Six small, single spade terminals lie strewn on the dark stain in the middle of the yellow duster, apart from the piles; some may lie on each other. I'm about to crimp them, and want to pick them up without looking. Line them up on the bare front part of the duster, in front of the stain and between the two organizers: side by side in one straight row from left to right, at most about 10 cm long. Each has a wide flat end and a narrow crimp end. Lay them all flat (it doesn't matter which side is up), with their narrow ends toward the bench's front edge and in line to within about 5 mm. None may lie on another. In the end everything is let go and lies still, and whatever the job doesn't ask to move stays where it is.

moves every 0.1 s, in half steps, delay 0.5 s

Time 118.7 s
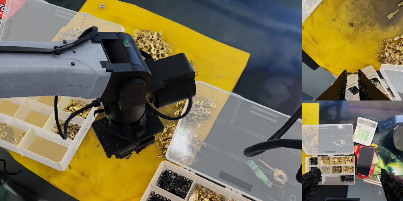C558 R557611292524588540586500448094 L488669325499600499590502543020

L507506492501648497500
L504506491500656500500
L502506492500660500500
L503506494500662500500
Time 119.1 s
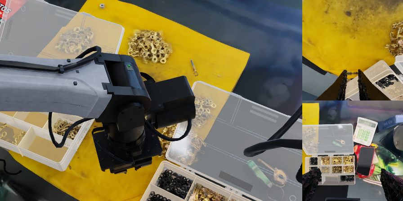C558 R557611292524588540586500448094 L488673321499600499599502516020

L503506494500662500500
L503506494500662500500
L505506493500662500500
L503506494500664500500
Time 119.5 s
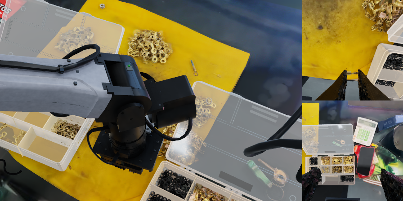C558 R557611292524588540586500448094 L488673322499600499586500449020

L503506494502664499500
L503520494502636499500
L503534494502610499500
L503544494502572499500
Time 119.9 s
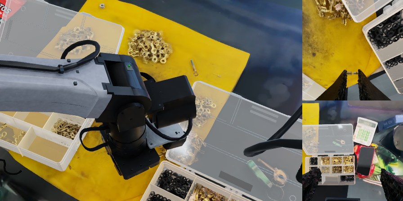C558 R557611292524588540586500448094 L488673322498600499519499402020

L506546494502544499500
L509542495503524501500
L509540495501514502500
L506542494502508504500
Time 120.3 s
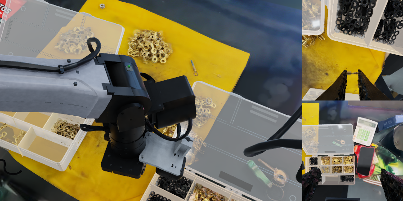C558 R557611292524588540586500448094 L488674322499600499462499407020

L502544495500506504500
L499542494500506504500
L502540495500506504500
L502538495500504504500
